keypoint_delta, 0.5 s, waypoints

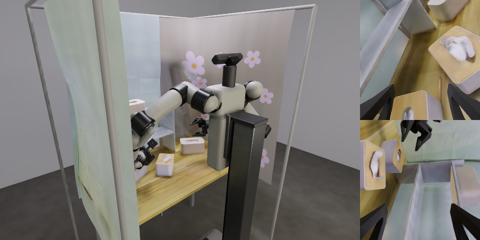R 80 541 1299, -90 17 -41, -21 -98 5, 74. L -185 623 1135, 22 35 91, 74 55 -39, 63. Camera 795, 0 34 94, 100 0 0

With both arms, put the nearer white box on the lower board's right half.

R455547511509498494502538496 L539546490477473526476481498
